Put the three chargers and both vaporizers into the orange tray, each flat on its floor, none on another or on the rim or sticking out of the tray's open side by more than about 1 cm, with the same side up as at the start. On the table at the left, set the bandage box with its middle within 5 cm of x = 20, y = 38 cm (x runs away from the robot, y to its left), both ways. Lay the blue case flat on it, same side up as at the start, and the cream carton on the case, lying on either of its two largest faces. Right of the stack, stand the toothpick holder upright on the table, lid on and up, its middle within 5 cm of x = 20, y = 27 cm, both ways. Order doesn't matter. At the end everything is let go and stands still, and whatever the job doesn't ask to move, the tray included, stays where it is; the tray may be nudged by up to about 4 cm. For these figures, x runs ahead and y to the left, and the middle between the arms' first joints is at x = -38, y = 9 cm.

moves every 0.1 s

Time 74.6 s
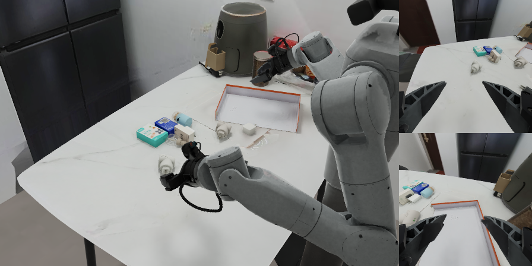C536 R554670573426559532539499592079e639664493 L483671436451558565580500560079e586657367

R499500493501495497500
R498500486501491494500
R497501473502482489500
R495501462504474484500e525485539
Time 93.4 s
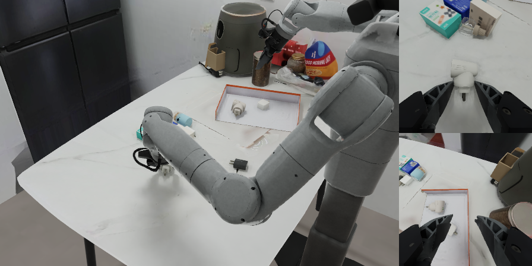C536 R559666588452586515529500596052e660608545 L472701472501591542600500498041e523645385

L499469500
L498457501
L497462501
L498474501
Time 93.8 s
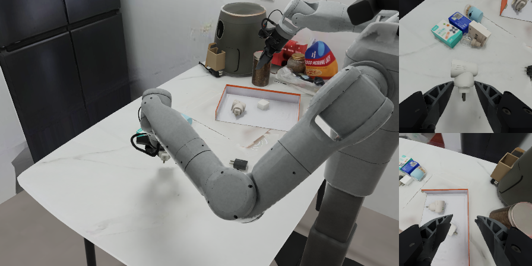C536 R559666588452586515529500596052e660608545 L472686472501591542600499498041e519640383

L499488500
L499495500e496494497
Le497495497
hold
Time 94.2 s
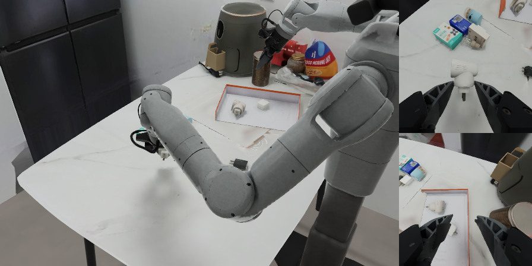C536 R559666588452586515529500596052e660608545 L472685472501591542600500498041e518638382

hold
hold
Le493488493
Le487476487
L498501497e484469486
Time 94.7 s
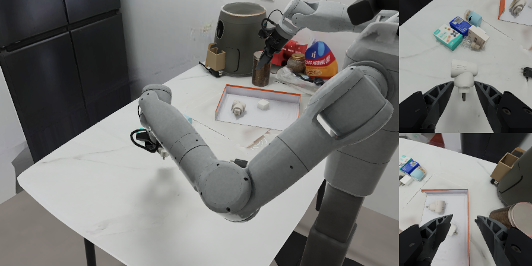C536 R559666588452586515529500596052e660608545 L473684473502590543600499498041e515633380

L500502498e484467488
L496503495e484463488
L493503491497499502490e487465490
L489504489497497503490
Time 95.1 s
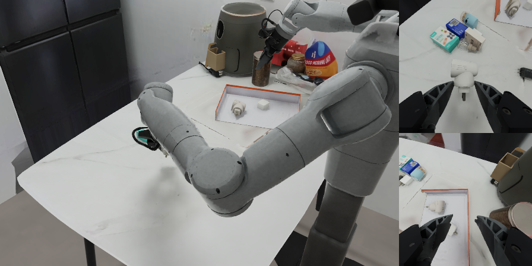C536 R559666588452586515529500596052e660608545 L474683474503590543600499495041e511624377

L491504491498497502490
L496503494
L497502496
L501502498
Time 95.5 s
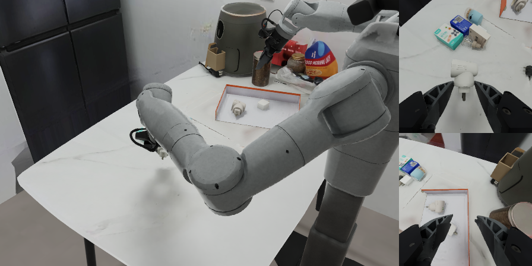C536 R559666588452586515529500596052e660608545 L472684473500591542600501497041e510622376

L503502499
L502501500
hold
L506500504501499499490
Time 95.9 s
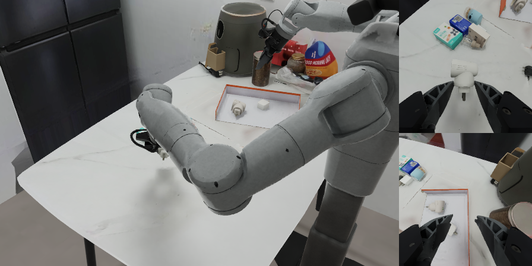C536 R559666588452586515529500596052e660608545 L472684472501591542600500498041e510621376

L510500508
L523501519500497499490
L534500528500496500490
L547499538501496499490
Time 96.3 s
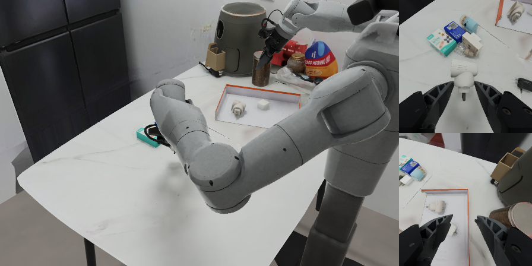C536 R559666588452586515529500596052e660608545 L482684482499590544600499504041e509621380

L549501537498495501490
L554501541498494501490e486484535
L559501544498495501490e491499542
L559501546498495501490e497511548
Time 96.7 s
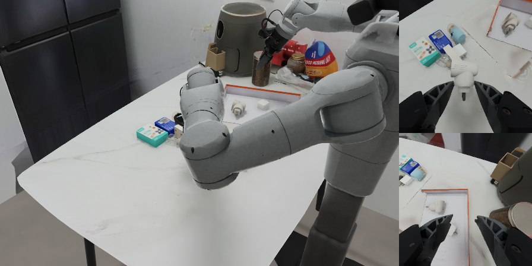C536 R559666588452586515529500596052e660608545 L500684498494591542599500514041e505617392

L560500547499495500490
L557500544500495499490
L553500542500494499490e506502553
L552500542500494499490e508495557
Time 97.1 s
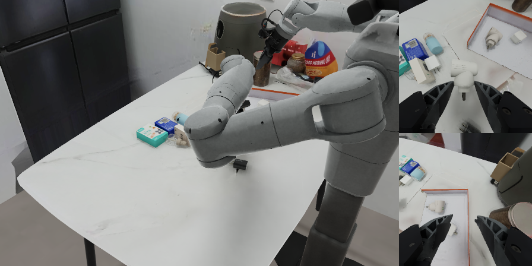C536 R559666588452586515529500596052e660608545 L523684516491591541597499523041e507622413

L549500542500495501490
L549501542500495501490
L551501542499494500490
L552502541499494499490
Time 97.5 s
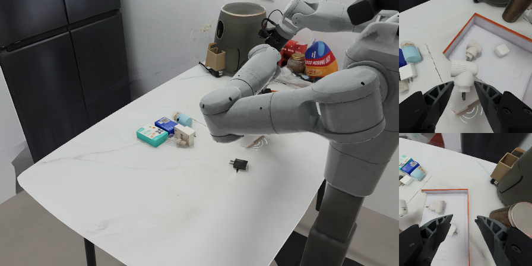C536 R559666588452586515529500596052e660608545 L543683533487590541595500532041e517622436

L551502541499494500490
L545507536499494500490e540495546
L541511532499495500490e539494539
L521522519499497501490
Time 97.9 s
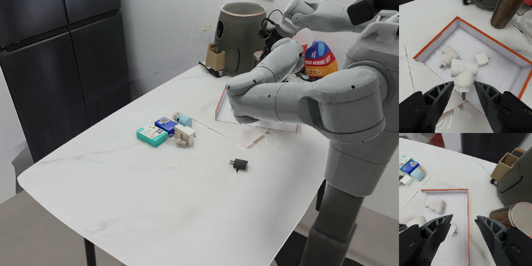C536 R559666588452586515529500596052e660608545 L561686548484591539592500538041e532622453

L509532508
L499538499
L501534498
L501523498
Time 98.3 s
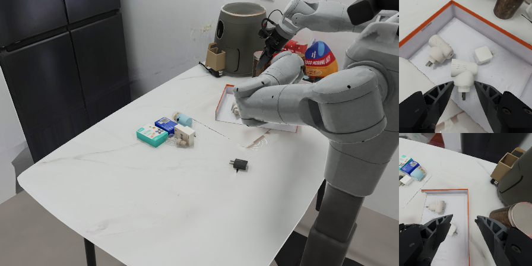C536 R559666588452586515529500596052e660608545 L561698549483591539592500539041e536626455

L501514498
L501506500500500500516
L501503499500499500516
L501501499500500500513
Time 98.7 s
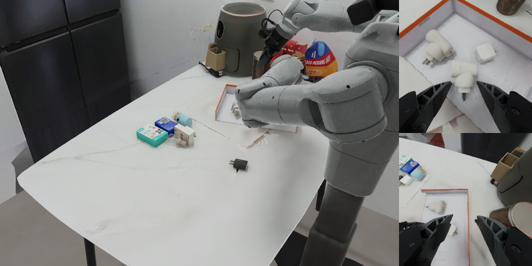C536 R559666588452586515529500596052e660608545 L561700549483591539592500540055e537627454

L502501499
hold
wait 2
L501495497
L502488494
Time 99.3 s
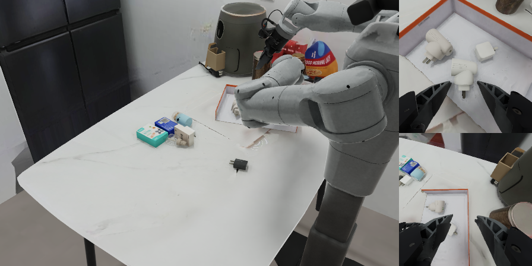C536 R559666588452586515529500596052e660608545 L562700548483591539592501539056e537627454

L505472489
L507459485
L488465485502497500500
L467478484503494500500
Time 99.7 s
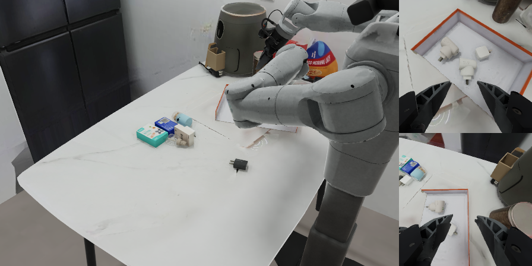C536 R559666588452586515529500596052e660608545 L559688541482590539591501542056e529624450

L446491482503491501500
L440495482503491502500e467487472
L435497482503491502500e469485471
L434497482502491503500
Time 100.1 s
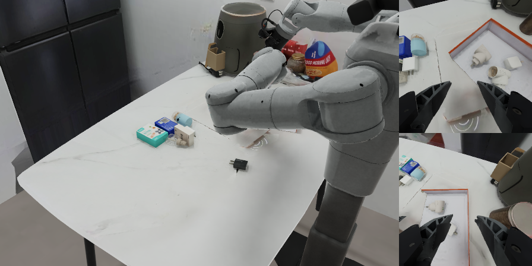C536 R559666588452586515529500596052e660608545 L535686534475589539585501553056e517621438

L434498482502490502496
L436498483503490502500
L434497482503490502494
L436498482503490502500
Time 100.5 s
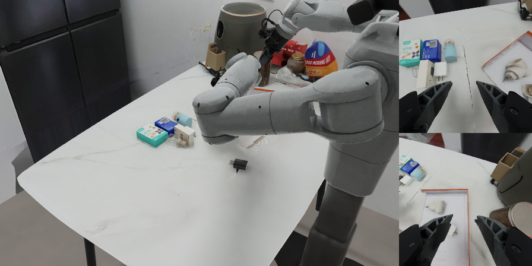C536 R559666588452586515529500596052e660608545 L509686526467586538577501564050e510619426

L433497482503490502495
L433498482503490502500
L432497481503490503495
L434498481503490503500
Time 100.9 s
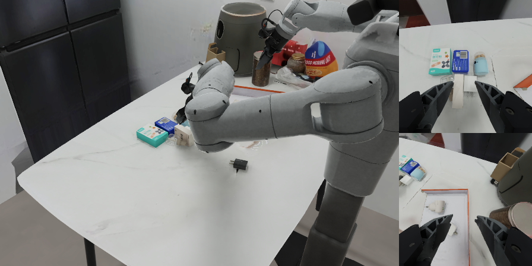C536 R559666588452586515529500596052e660608545 L483686519460584537568501573045e506617418

L441498483502491502495
L447498485502492501500
L463497490502494501500
L475497493501496501500
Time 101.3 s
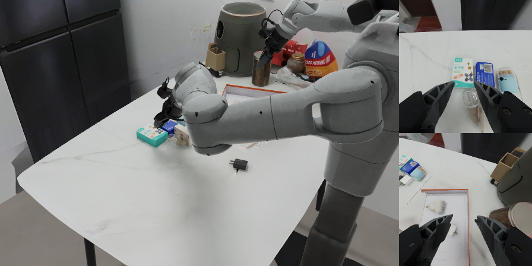C536 R559666588452586515529500596052e660608545 L465686513455582534561500580041e505616414

L490497499
L495497500
L499498501
L499498501
L499498501
L499498501
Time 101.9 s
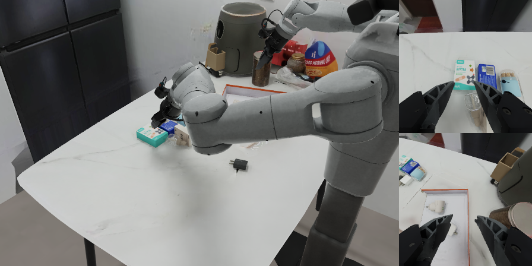C536 R559666588452586515529500596052e660608545 L463686513454582534560500580041e505615414

hold
hold
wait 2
L497504502
L494508504
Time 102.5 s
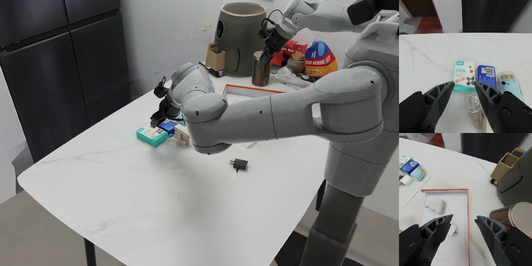C536 R559666588452586515529500596052e660608545 L462686514454582535560499580041e505616416

L488518508
L485527511
L487527507
L491523502
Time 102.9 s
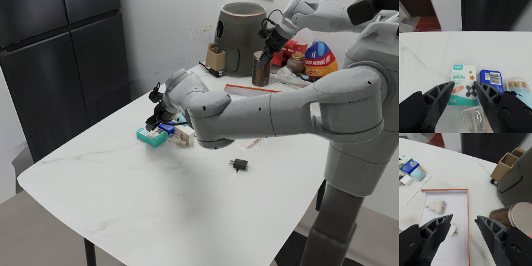C536 R559666588452586515529500596052e660608545 L457694518454582535560499580041e508618422

L496517499
L500513499
L501507499
L501504499
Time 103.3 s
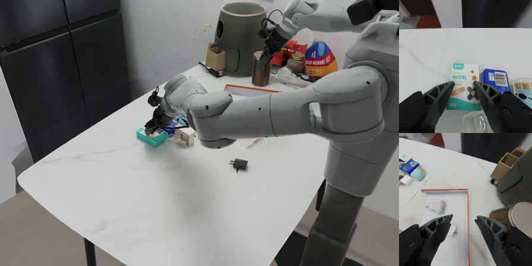C536 R559666588452586515529500596052e660608545 L456697518454582535560500580041e509619424

L501503499
L501503499
L501503499
L501503499
L501502499
L501502499
hold
L496501493
L491502487
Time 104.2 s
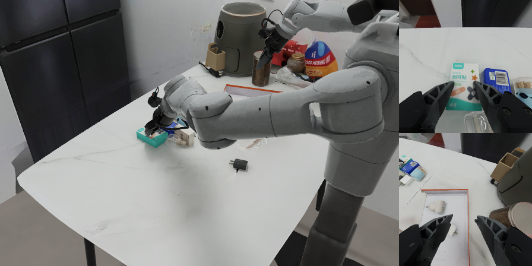C536 R559666588452586515529500596052e660608545 L456698518454582535560499580041e509619423

L483502476
L478501469
L477501463
L480501463
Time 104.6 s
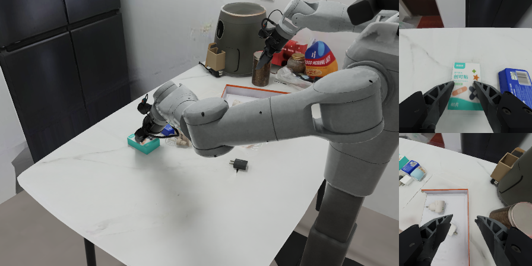C536 R559666588452586515529500596052e660608545 L448698506454582535560499580041e505618413

L485502461
L489502458
L493502456
L495502456
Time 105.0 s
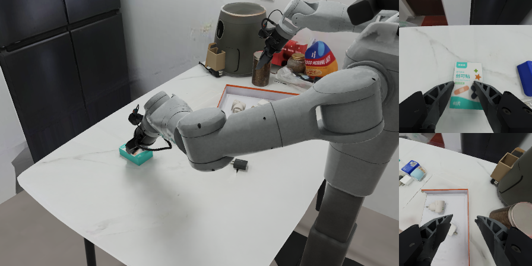C536 R559666588452586515529500596052e660608545 L444698490454582535560499580041e503616400

L496502456
L497502455
L497502456e506499463
L497502456e507498465
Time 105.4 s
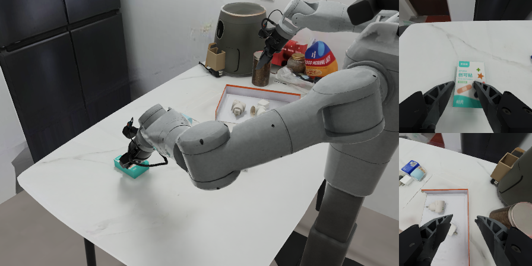C536 R559666588452586515529500596052e660608545 L442698475454582535560500580041e504614386

L498502466
L498502475
L500502489
L500502494
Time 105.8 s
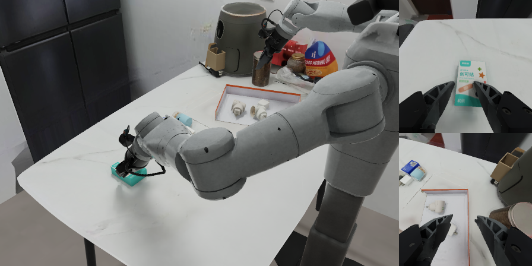C536 R559666588452586515529500596052e660608545 L441698465454582535560499580041e506613379

L501501498
L501501498
L501502498
L501502498
L501501498
L501501498
L501501498
L500501499
hold
L504494496
L509486493
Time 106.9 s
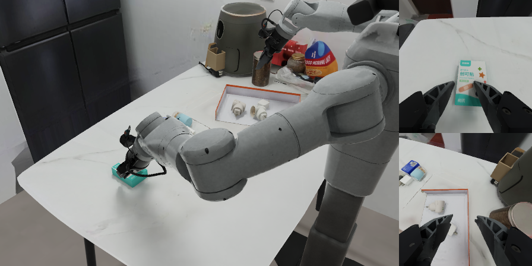C536 R559666588452586515529500596052e660608545 L443697463454582534560500580041e506612377

L517474498500500501500
L523463507501501503500
L529466532501503506500
L532474550500503508500
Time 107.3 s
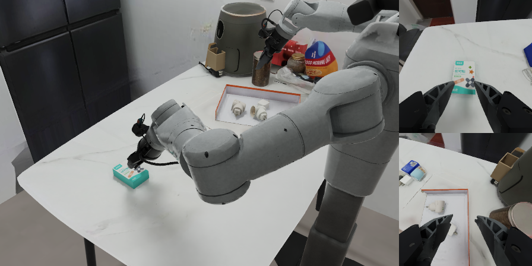C536 R559666588452586515529500596052e660608545 L452688467450581531560506580041e507610375

L538481563500504508500
L537483563500504508500
L537488563500504508505
L537492562500504508505
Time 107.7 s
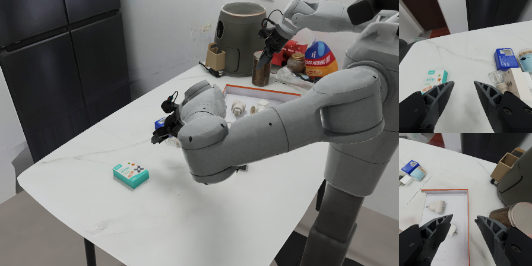C536 R559666588452586515529500596052e660608545 L465684488444576532562514577042e504614391

L536495560499504508507
L536496559498503508505e510519559
L536497559499503508507e516519560
L537499559499503508505
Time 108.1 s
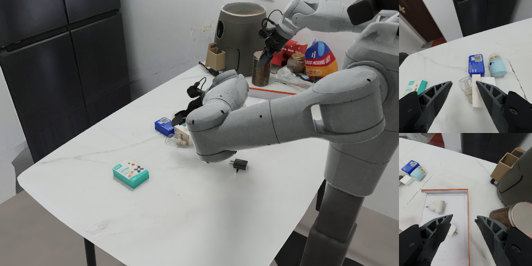C536 R559666588452586515529500596052e660608545 L482683514436569532564526572052e508622417

L534504556499502508500
L534509555499502508500
L524508540499501506500
L516505527499501504500
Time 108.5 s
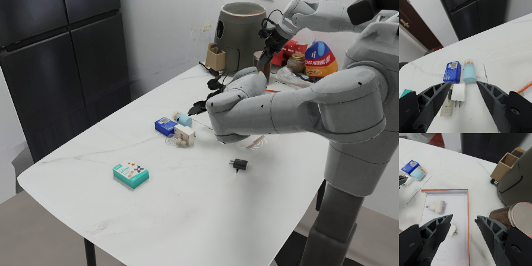C536 R559666588452586515529500596052e660608545 L494687532430564533564534569053e518625437

L504501512
L501499506
L498497502
L499496503
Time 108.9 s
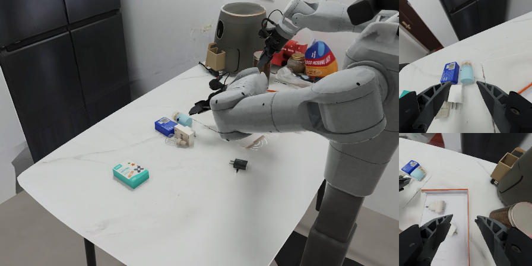C536 R559666588452586515529500596052e660608545 L495688534429563532563535569053e521626440

L500496503
L500496503
L500496502
L499497502
L499498501
hold
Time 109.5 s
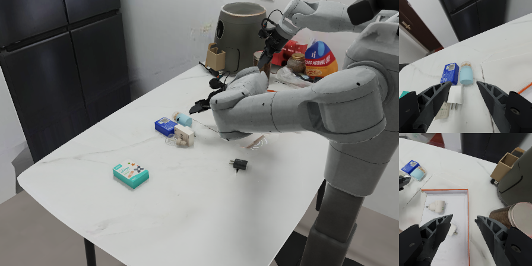C536 R559666588452586515529500596052e660608545 L495687535430563533563535569053e521626440

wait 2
L494510503
L488519507
L483525507500500500505
L481524507499500500505
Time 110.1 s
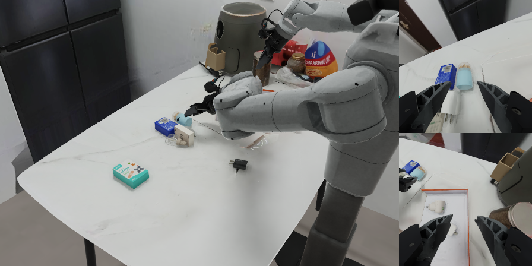C536 R559666588452586515529500596052e660608545 L491692538430563534564533569055e523627442

L480522506
L481520506
L487514503
L492509500
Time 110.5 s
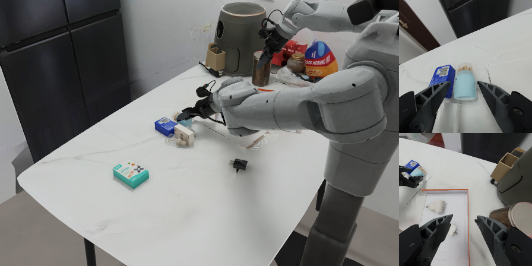C536 R559666588452586515529500596052e660608545 L483699541430563533563534569058e527627446

L498505500500500500468
L500503499500500500468
L501503499500500500480
L501503499500500500484
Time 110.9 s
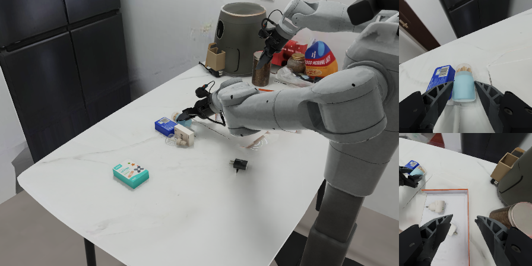C536 R559666588452586515529500596052e660608545 L483699541429562533563534570043e528628446

L501503499499500500484
L501503499499500500484
L501495499
L501487499
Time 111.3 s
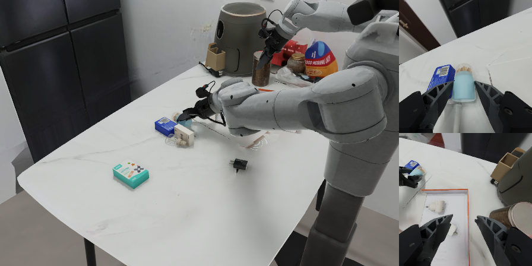C536 R559666588452586515529500596052e660608545 L483699540429563533563535569043e528628446

L500469501
L499455502
L499459504
L500471504
